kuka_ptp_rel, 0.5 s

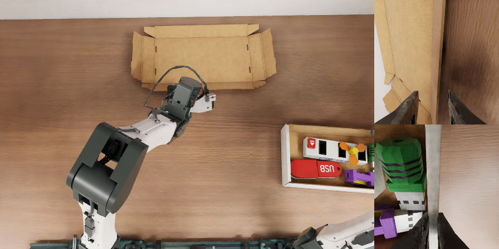R joints -52 113 84 -61 1 -48, 220 -539 59, -3 1 -100, -9 -100 -1, 9. L joints -29 116 63 8 -21 69, 463 58 39, 74 -1 -67, -67 -2 -74, 31. Camera 33 30 886, 35 1 -94, -1 -100 -1

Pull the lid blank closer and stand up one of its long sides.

R: GRIP(0.0)
L: PTP_REL {A1 0.17, A2 -0.07, A3 -0.27, A4 0.37, A5 0.08, A6 0.02}
L: GRIP(29.8)
